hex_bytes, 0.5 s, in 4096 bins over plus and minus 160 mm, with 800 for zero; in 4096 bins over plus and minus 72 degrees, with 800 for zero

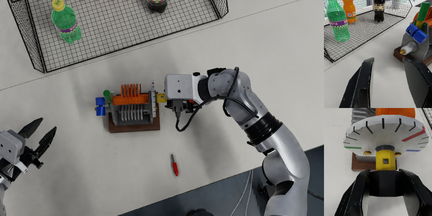R 15 807 291, -71 70 9, -4 -17 98, 32. L -250 792 220, 53 20 82, 84 0 -54, 33. Camera 917, 0 95 31, 100 0 0

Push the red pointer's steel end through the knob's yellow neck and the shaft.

8187EB80580480F7F873B800800800800800800997
